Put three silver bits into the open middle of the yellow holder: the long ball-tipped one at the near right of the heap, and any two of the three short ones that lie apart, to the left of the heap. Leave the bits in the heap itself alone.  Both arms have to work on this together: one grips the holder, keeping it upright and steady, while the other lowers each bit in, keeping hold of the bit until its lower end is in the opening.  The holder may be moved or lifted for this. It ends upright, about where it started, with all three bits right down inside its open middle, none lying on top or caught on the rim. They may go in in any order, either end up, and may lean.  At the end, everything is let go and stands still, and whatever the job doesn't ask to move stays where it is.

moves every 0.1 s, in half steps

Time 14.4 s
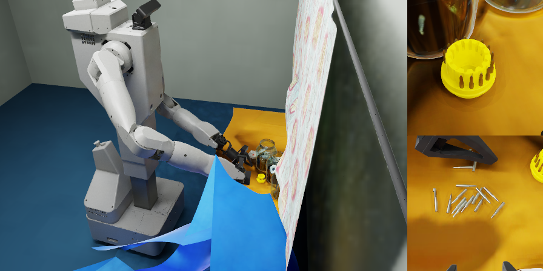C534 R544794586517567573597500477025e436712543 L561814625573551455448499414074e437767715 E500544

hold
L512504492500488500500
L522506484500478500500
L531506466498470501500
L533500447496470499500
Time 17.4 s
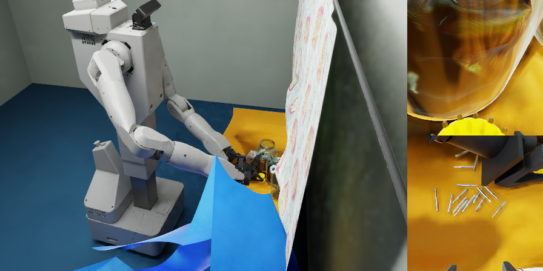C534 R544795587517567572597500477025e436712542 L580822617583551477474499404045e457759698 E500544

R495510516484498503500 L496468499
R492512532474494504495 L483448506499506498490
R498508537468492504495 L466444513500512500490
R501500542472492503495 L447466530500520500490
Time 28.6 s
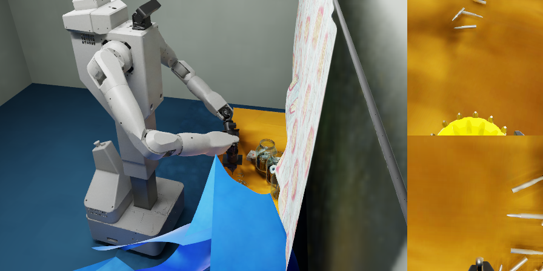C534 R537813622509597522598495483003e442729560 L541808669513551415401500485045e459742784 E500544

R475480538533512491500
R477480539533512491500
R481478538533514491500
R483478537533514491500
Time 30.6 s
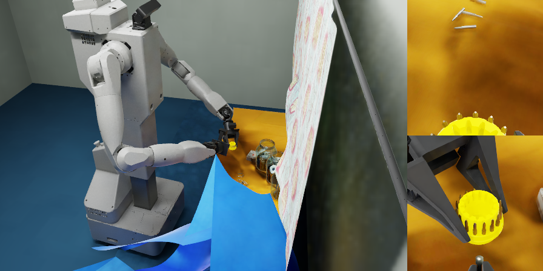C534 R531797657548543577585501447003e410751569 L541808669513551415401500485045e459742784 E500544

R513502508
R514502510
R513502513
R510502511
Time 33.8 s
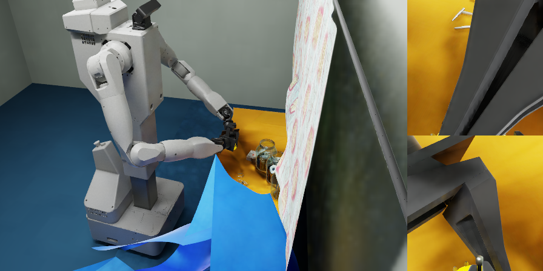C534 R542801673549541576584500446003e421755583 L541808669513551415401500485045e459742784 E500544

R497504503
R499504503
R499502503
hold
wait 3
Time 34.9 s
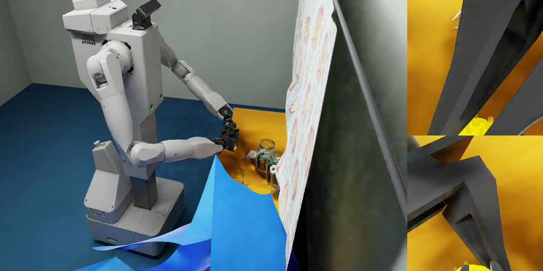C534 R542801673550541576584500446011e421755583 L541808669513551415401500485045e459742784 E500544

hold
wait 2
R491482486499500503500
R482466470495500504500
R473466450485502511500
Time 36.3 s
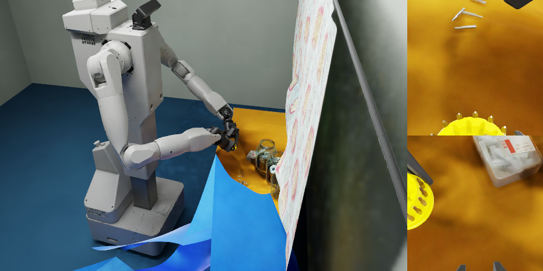C534 R540799650551576541560503420016e417754577 L541808669513551415401500485045e459742784 E500544

R508510479488528521500e516508528
R509508476488528521500
R516502473490530520500
R520500464489528523500
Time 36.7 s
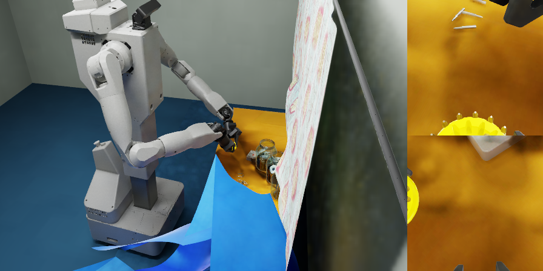C534 R539802650545585529545507411018e423752577 L541808669513551415401500485045e459742784 E500544

R529500436485534524500e584432447
R530500431485536526500e577440464
R527500441488536527500e568452484
R523502450490536527500e559466499
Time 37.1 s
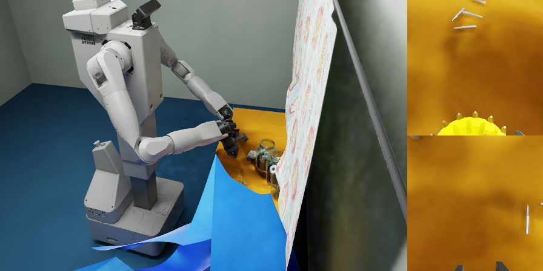C534 R542804638534593512522504403018e434743572 L541808669513551415401500485045e459742784 E500544

R524502458494534525500
R522498472497528522500
R518502477499528523500e550468504
R509512476500528525500e587408463
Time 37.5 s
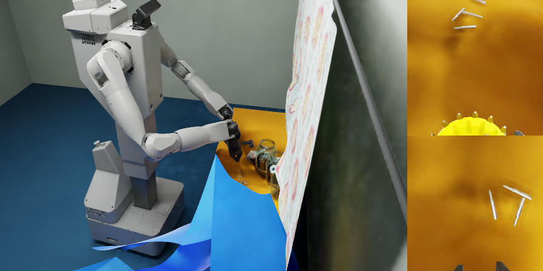C534 R543806634519598505502505400018e443739574 L541808669513551415401500485045e459742784 E500544

R520506464497530524500e609366449
R537494441496538525500e621350458
R541498427493546530500e626344473
R535516427492542528500e599384493
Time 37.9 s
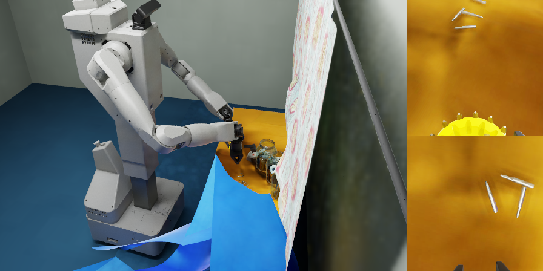C534 R544809632508600504490505401018e454726570 L541808669513551415401500485045e459742784 E500544

R532524437492534521500e572422508
R530520452494526513500e548458518
R531508473495514504500
R515504499
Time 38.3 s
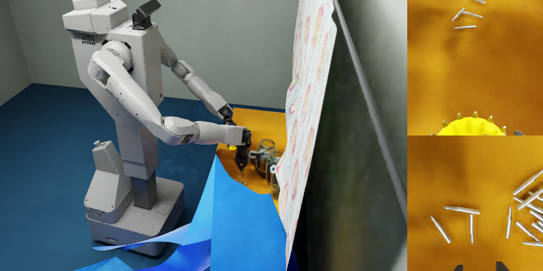C534 R549812623501600500475500403018e462719572 L541808669513551415401500485045e459742784 E500544

R498514507
R494518508
R495518504e491522511
R496520501e489524512
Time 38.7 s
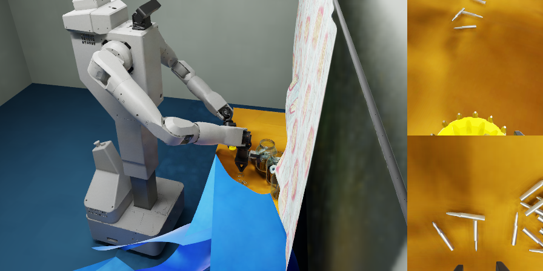C534 R549814624501600500475500403018e462720574 L541808669513551415401500485045e459742784 E500544

R492520503
R492514503
R497504503
hold
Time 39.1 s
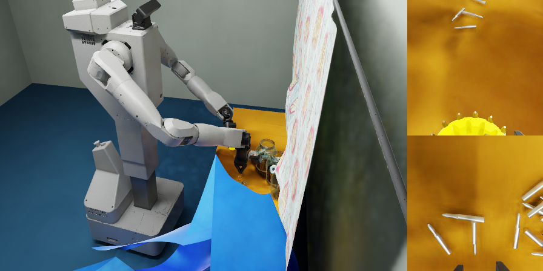C534 R548817624500600500475500403018e461722575 L541808669513551415401500485045e459742784 E500544

hold
R501506502
R501510504502498499500
R499510504
R496514501
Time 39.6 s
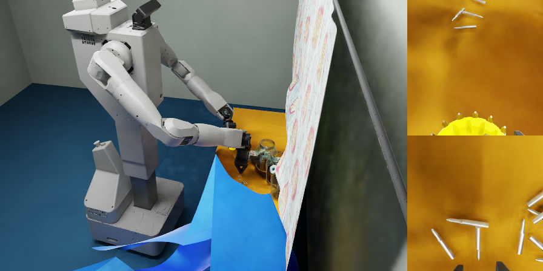C534 R549818624501600501476501403018e461723575 L541808669513551415401500485045e459742784 E500544

R496518501500498500500
R496514501
R495512504
R497514503
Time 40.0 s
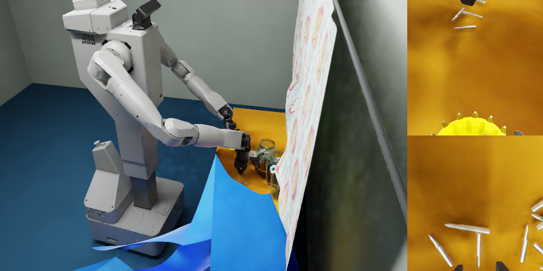C534 R549820625501600501477501403018e461723576 L541808669513551415401500485045e459742784 E500544

R497512503
R495514504501498502500
R495516504
R498512501e495514510
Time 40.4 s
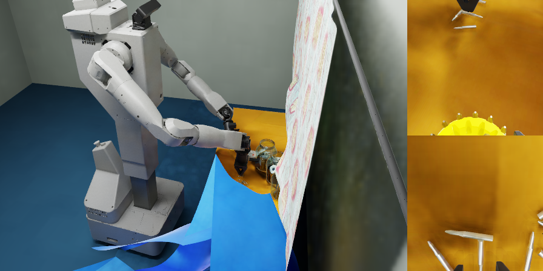C534 R548822625501600501478501403018e461724578 L541808669513551415401500485045e459742784 E500544

R496514501e493516511
R494520502
R494520502
R496516501
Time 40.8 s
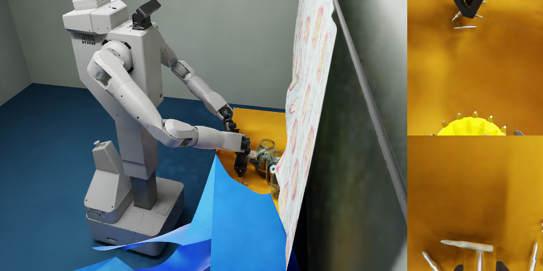C534 R548824625500600501477501403018e460726579 L541808669513551415401500485045e459742784 E500544

R497512503
R496510501
R496512501
R498514501
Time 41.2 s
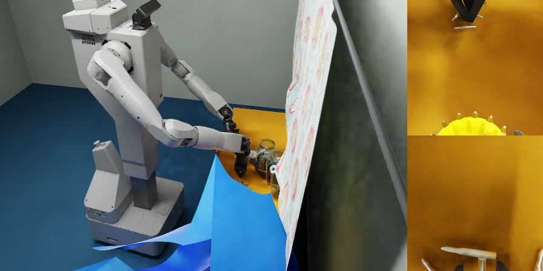C534 R548826625500600501478501403018e461727580 L541808669513551415401500485045e459742784 E500544

R498512501
R500500500
hold
hold
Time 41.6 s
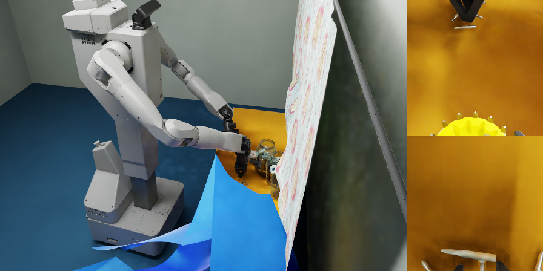C534 R549826625500600501478501402018e461727581 L541808669513551415401500485045e459742784 E500544

hold
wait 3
R500500500500498500495
R500500500500498500495
R500500500500500500495
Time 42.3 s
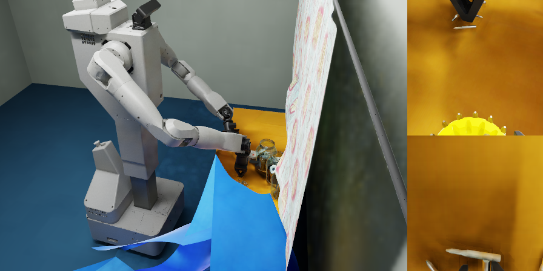C534 R549826625500600502478502402013e461727581 L541808669513551415401500485045e459742784 E500544

R499500498498500501495
R499500498498500501495
R499500498500500500495
hold
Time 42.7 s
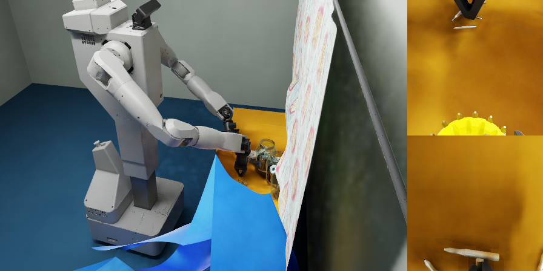C534 R549826625500600501478501402003e461727580 L541808669513551415401500485045e459742784 E500544

hold
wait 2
R500486500502496499508
R500472500503492497500
R501464502505486490500
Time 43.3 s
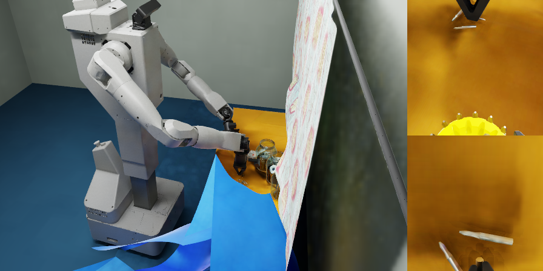C534 R547824628502600503482504402003e460726578 L541808669513551415401500485045e459742784 E500544

R502462499508482485500
R498464501511476482500
R495468504512472479500
R494472506514470479500
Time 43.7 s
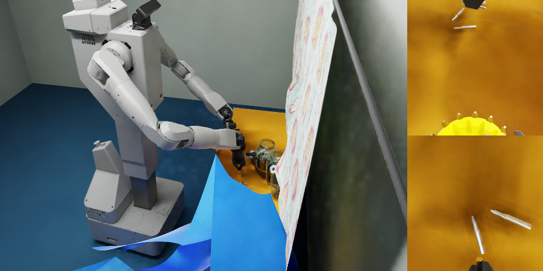C534 R547817630514598514501514401003e456723568 L541808669513551415401500485045e459742784 E500544

R494472508514472479500
R496472508514472479500
R496472508514472479500
R496472508514472479500
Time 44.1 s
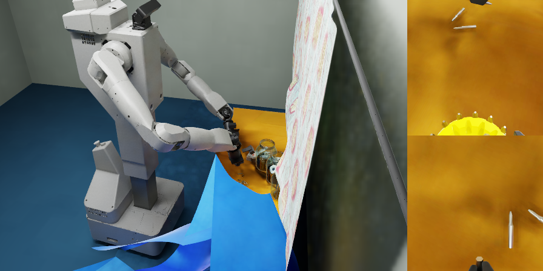C534 R545813634524593529525523406003e452719560 L541808669513551415401500485045e459742784 E500544

R496472508514472479500
R496472508511472477500
R499474509511472477500e472504478
R498472513513470477500e468514481
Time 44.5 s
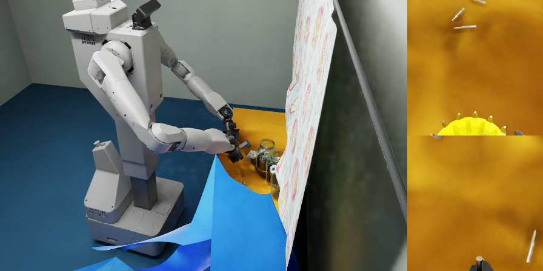C534 R546806637531585543548525416003e449717555 L541808669513551415401500485045e459742784 E500544

R492480513516472478500
R477494514515472482500
R485488513515472480500
R496476512514472479500e477516493
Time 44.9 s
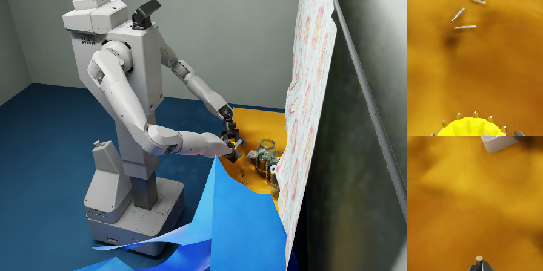C534 R542804641531574559568526432003e445717552 L541808669513551415401500485045e459742784 E500544

R502470512513472477500e476522497
R496478514516472478500
R476498516513470483500
R486492515513472481500
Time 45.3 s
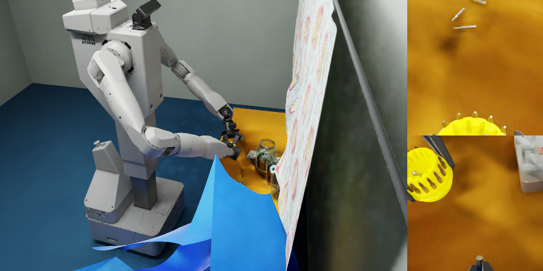C534 R540799646528562573585520451003e443719552 L541808669513551415401500485045e459742784 E500544

R497478516514472479500e490518508
R499480515513472477500e492524513
R496484518516474478500
R482498527513470481500
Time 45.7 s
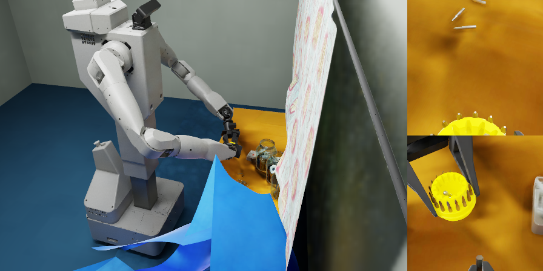C534 R540794648521550584595509471003e442722554 L541808669513551415401500485045e459742784 E500544

R487492532515470480500
R499494534510480486500
R506504532506490492500e508524529
R506506530503494495500e504524526
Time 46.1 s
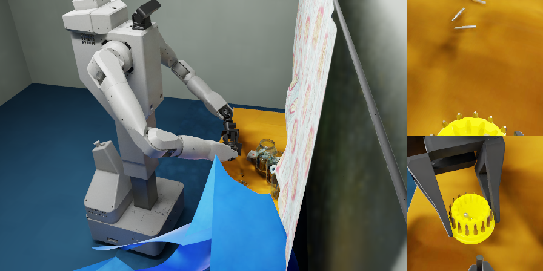C534 R540793653514543589599501483003e444724558 L541808669513551415401500485045e459742784 E500544

R498510526503496497500
R494514519
R501512515
R504510511
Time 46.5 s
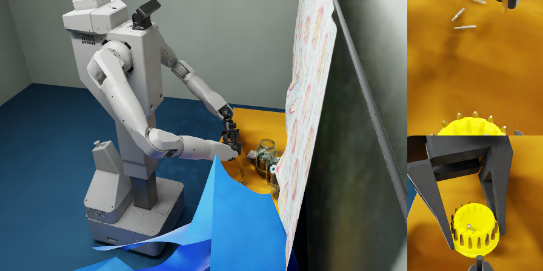C534 R539795657513542590599501485003e445727561 L541808669513551415401500485045e459742784 E500544

R503508516
R501508516
R501506510
R501504502
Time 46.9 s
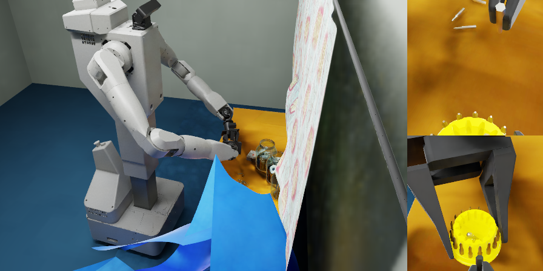C534 R539796659513542590599501485003e446727562 L541808669513551415401500485045e459742784 E500544

hold
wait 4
R501500516
R503502533
R502502552
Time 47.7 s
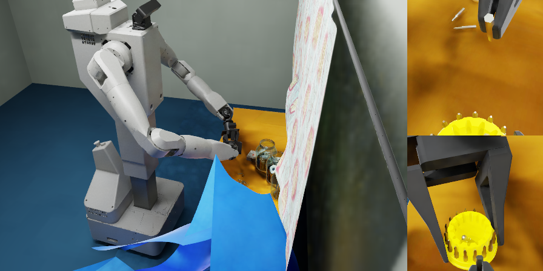C534 R540797661514542589599500484003e447728564 L541808669513551415401500485045e459742784 E500544

R501502561
R501500554
R501504542
R503506528
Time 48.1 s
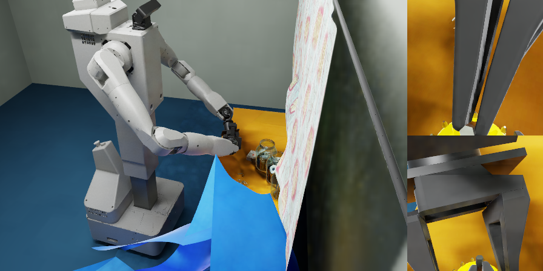C534 R541797672513541590599500486003e449730569 L541808669513551415401500485045e459742784 E500544

R501506521
R501512510e496514514
R499514504e494516513
R498514501
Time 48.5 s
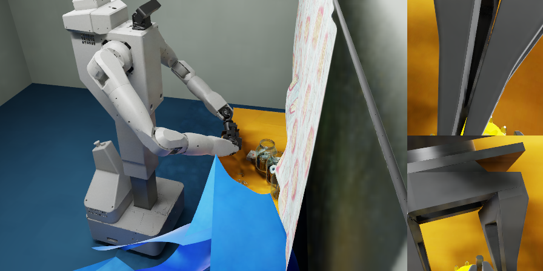C534 R541799673514542590599500485003e449732571 L541808669513551415401500485045e459742784 E500544

R496512501
R499508503
R499506504
R499508504
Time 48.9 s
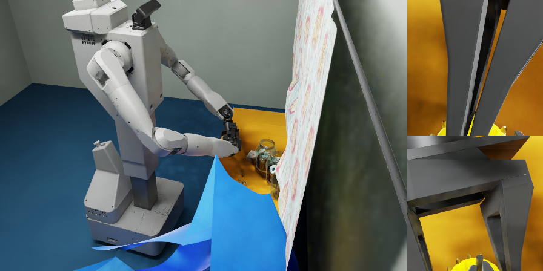C534 R541801673514542590599500485003e449732572 L541808669513551415401500485045e459742784 E500544

R499508503
R499506503
R499504503
R497502503
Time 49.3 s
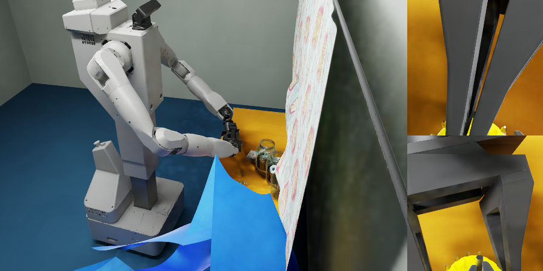C534 R541802673514542590599500485003e449733573 L541808669513551415401500485045e459743784 E500544

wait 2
R498504501
R498508501
R498506501
R496506501
R496506501500500500514
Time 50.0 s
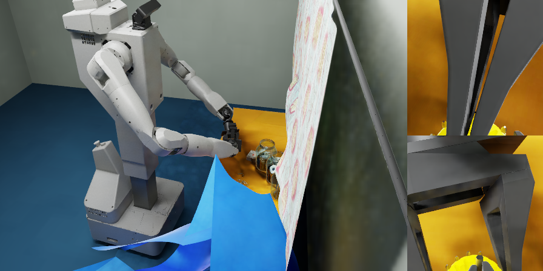C534 R541802673514542590599500485005e449733573 L541809669513551415401500485045e459743784 E500544

R498504501500500500508
R498504501
R496502501
hold
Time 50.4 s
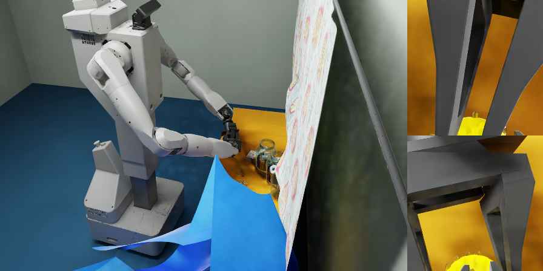C534 R541802673514542590599500485011e449733572 L541809669512551415401500485045e459743784 E500544

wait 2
R496486482498500501500
R493468466494500502500
R493468441484494501500
R504476417472488499500
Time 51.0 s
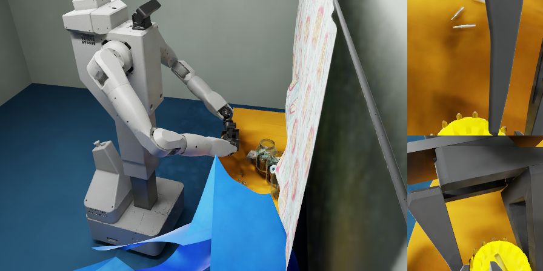C534 R537800668509549587599502489011e448730568 L541808669512551415401500486045e459742784 E500544

R516482427470480493500
R520484451476474491500
R516488473480468492500
R515490487482466491500e536486526
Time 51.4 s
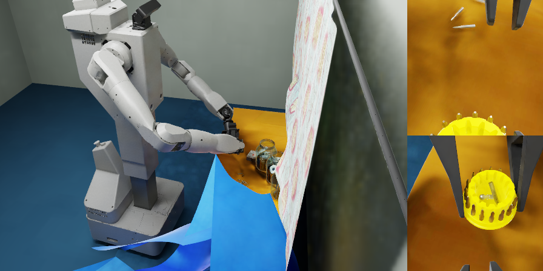C534 R539800656496564577600497508011e454721565 L541808669512551415401500486045e459742784 E500544

R515492489484466491506e534492531
R513498489485468492506
R509506482483466493505
R514498485483466493500
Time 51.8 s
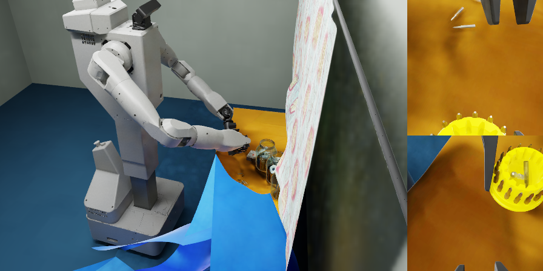C534 R538802652480572566594496533017e460719570 L541808669512551415401500486045e459742784 E500544

R521490487484466491500e531492536
R523488486484466489500e527496537
R515498489486466490500
R504508486485466492500
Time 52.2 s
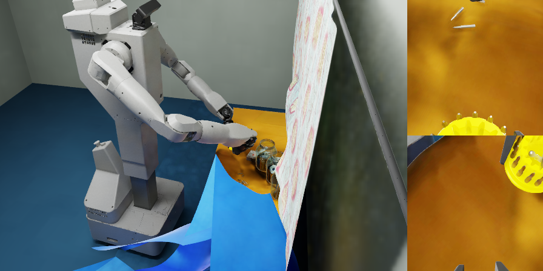C534 R541802648471581551583495555017e465717576 L541808669512551415401500486045e459742784 E500544

R510502486486466490505
R518494485487466487505e515498527
R522490484489466485500e512502523
R513498487491466486500
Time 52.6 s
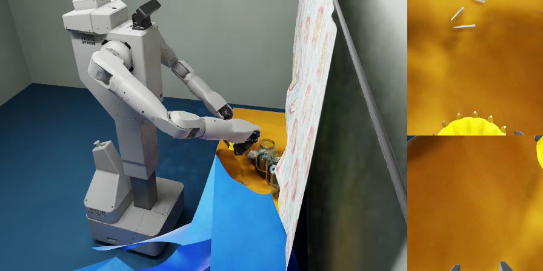C534 R543802644468588536566494575021e469716581 L541808669512551415401500486045e459742784 E500544

R503508484490466489500
R509502482491466486500
R515496482492466484500e501502504
R519492481494466481500e497504499
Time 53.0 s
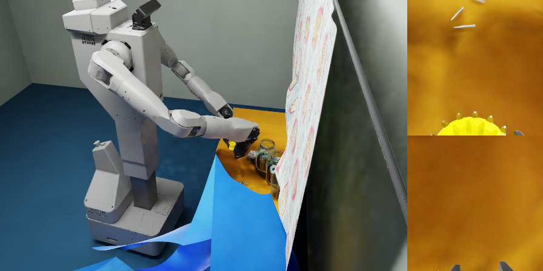C534 R545804640470593521545494589021e470716582 L541808669512551415401500486045e459742784 E500544

R510498486494466483500
R501508485495466485500
R508502478496466482500
R513498477496466482500
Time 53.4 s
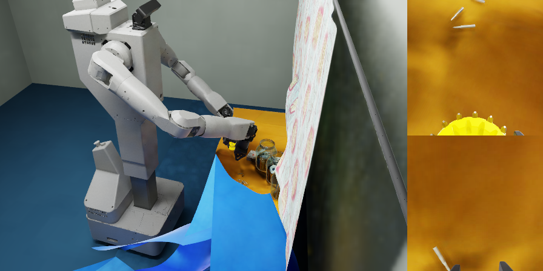C534 R545806638477597511521493598021e469716580 L541808669512551415401500486045e459742784 E500544

R515496474496468482500e489500480
R514496478496468482500e491496480
R509502482498466482500
R505506477494466483500
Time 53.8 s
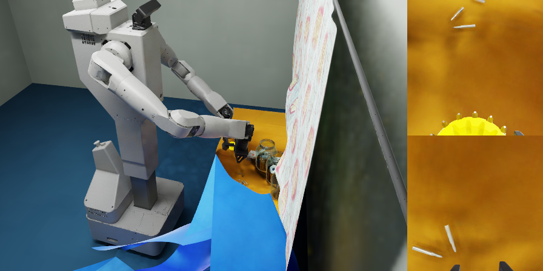C534 R545809635487599505497495600021e469712576 L541808669512551415401500486045e459742784 E500544

R516498473493464479500
R530488477497466478500
R520504483497478486500
R509520489498490494500
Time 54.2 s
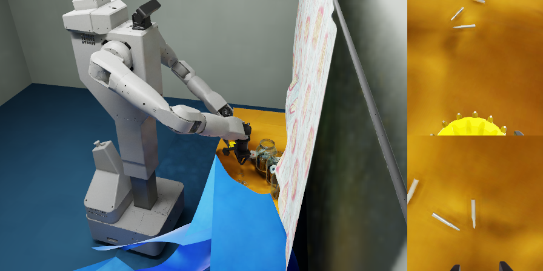C534 R550809631499600501476499597021e470706573 L541808669512551415401500486045e459742784 E500544

R499528496
R499526496499498498500
R501512504
R504508505e496516506
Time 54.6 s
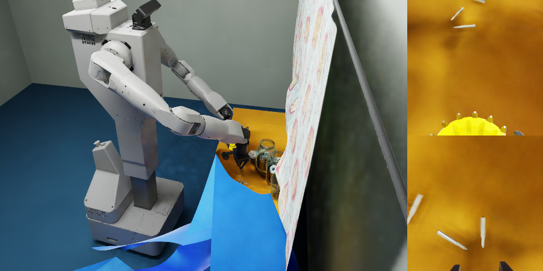C534 R549813629500600500475500597021e470709574 L541808669512551415401500486045e459742784 E500544

R503510503e494518508
R499516503
R496518501
R501512502
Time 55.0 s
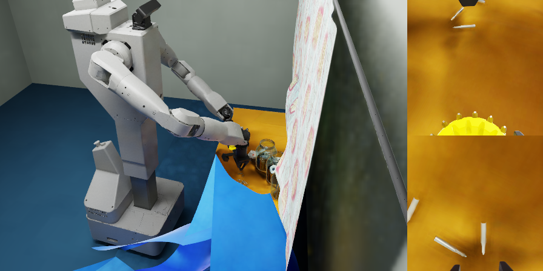C534 R549816629500600500475500597021e469711575 L541808669512551415401500486045e459742784 E500544

R501504504
R501500504
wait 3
R501504502
R501510504
R501510502
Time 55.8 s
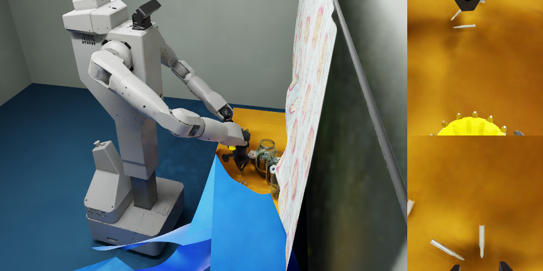C534 R549818630500600501475499597021e469712576 L541808669512551415401500486045e459742784 E500544

R499512503498498501500
R499512503
R499514503e492520509
R499516503e490522508
